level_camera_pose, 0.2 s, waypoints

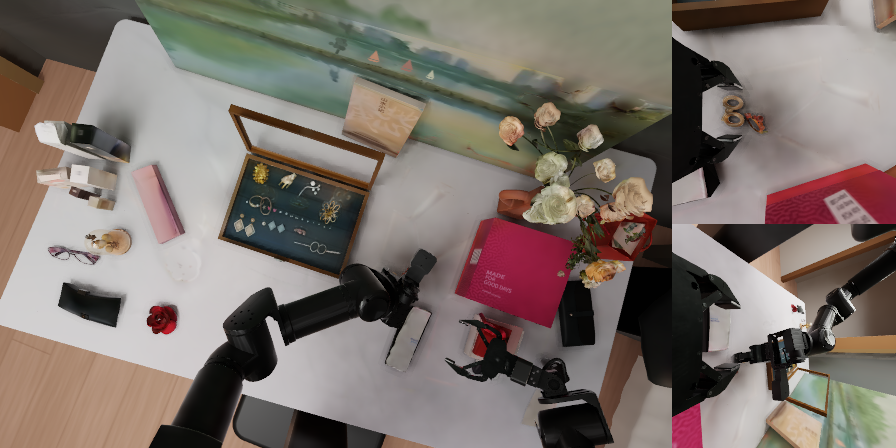R 264 991 -202, -86 39 33, 39 7 92, 85. L 165 1154 -76, 14 97 19, 84 -1 -55, 72. Camera 1171, 0 100 7, 100 0 0
R566748199414539533539507592085 L541789231514597519584499445072

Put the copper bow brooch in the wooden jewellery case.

R566748199414539533539507592086 L541789231514597520583500445030
